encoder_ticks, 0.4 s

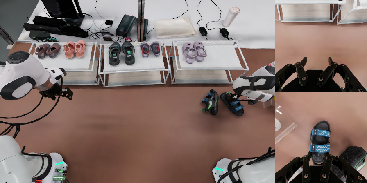R joints 5 11 -18 -143 10 154 120, 460 -639 56, -1 0 -100, -63 77 0, 60. L joints -49 -40 32 -155 22 117 -35, 335 438 253, 0 0 -100, 4 -100 0, 83. Camera 6 6 1012, 46 2 -89, 3 -100 0
2104,2173,1839,418,2163,3798,3409,60,1486,1587,2411,285,2293,3375,1647,83

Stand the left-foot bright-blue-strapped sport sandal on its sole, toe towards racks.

2068,2113,1860,375,2114,3776,3021,20,1486,1587,2411,285,2293,3375,1647,84
